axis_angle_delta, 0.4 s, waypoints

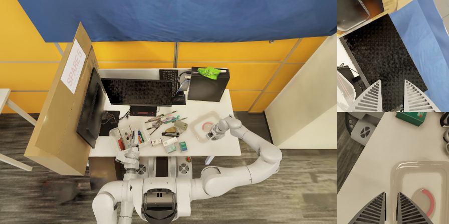R 428 -376 90, 13 7 -99, 86 48 14, 22. L 392 163 297, 100 -4 0, -2 -46 89, 41. Camera -130 -25 1473, 49 -2 -87, -3 -100 1

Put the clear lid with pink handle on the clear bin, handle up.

right position: 0.0 -0.4 -0.8; rotation: -0.67 0.31 -0.67 0.3; gripper: 2.4
left gripper: 4.2
